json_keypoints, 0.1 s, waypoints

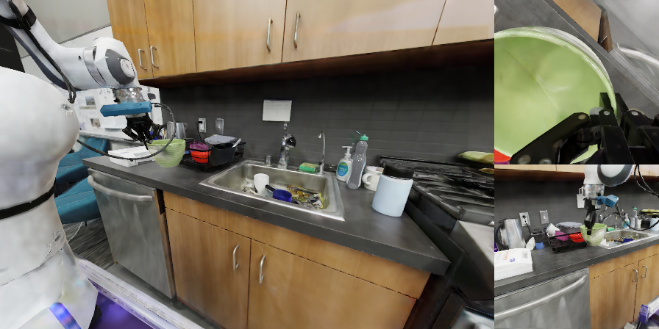R 404 219 301, 23 -1 -97, -57 81 -14, 8. Camera -47 -371 422, 90 32 -28, 35 -94 3
{"arm": {"points": [377.2, 220.5, 418.1, 412.3, 208.2, 303.2, 396.6, 230.5, 299.3]}}

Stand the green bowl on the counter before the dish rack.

{"arm": {"points": [411.8, 293.1, 408.6, 441.8, 287.0, 292.2, 429.9, 303.2, 290.0]}}
